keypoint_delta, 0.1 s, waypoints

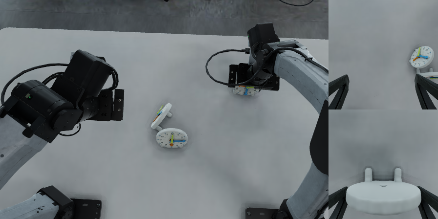R 262 743 371, 2 98 19, 100 -1 -9, 98. L -161 574 241, 1 89 46, 100 2 -6, 97. Camera 798, 0 93 36, 100 0 0

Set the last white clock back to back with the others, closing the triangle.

R502507501495500501504500498 L501499501503502498494501499
